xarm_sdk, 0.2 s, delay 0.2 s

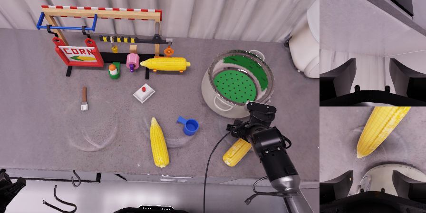R 350 -313 120, 40 -28 -87, 28 94 -17, 73. L 159 437 171, 62 53 -58, -64 77 1, 52. Camera 139 0 772, 40 -1 -91, 3 -100 2
right.set_servo_cartesian([350.5, -313.1, 120.0, -169.1, 27.3, 168.3])
right.set_gripper_position(727)
left.set_servo_cartesian([158.9, 436.7, 171.3, 179.0, 54.8, -141.1])
left.set_gripper_position(514)

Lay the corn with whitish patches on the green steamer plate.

right.set_servo_cartesian([319.4, -320.0, 66.7, -180.0, 29.0, 135.0])
right.set_gripper_position(728)
left.set_servo_cartesian([159.0, 436.7, 171.1, 179.0, 54.7, -141.0])
left.set_gripper_position(518)
